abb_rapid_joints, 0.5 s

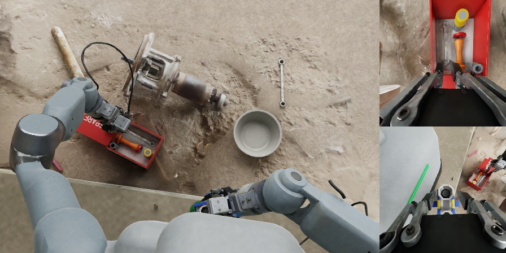R joints -55 41 -26 126 -14 -29 -59, 128 4 338, -21 55 -81, 94 35 0, 57. L joints 20 -56 72 -33 -7 -30 39, 375 308 50, -11 -34 -93, -94 34 -1, 15. Camera 100 44 1551, 21 3 -98, 14 -99 0
T_ROB_R: MoveAbsJ [-55.3,40.9,-26.2,125.8,-13.6,-29.5,-59.4], vmax, fine, tool0;
T_ROB_R: g_MoveTo 57.0;
T_ROB_L: MoveAbsJ [19.6,-56.1,71.6,-32.6,-6.6,-30.0,38.6], vmax, fine, tool0;
T_ROB_L: g_MoveTo 15.4;

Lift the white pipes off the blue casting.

T_ROB_R: MoveAbsJ [-56.2,41.1,-25.5,125.7,-14.0,-29.3,-59.4], vmax, fine, tool0;
T_ROB_R: g_MoveTo 0.0;
T_ROB_L: MoveAbsJ [19.9,-56.7,71.6,-31.3,-6.6,-30.7,38.5], vmax, fine, tool0;
T_ROB_L: g_MoveTo 30.4;
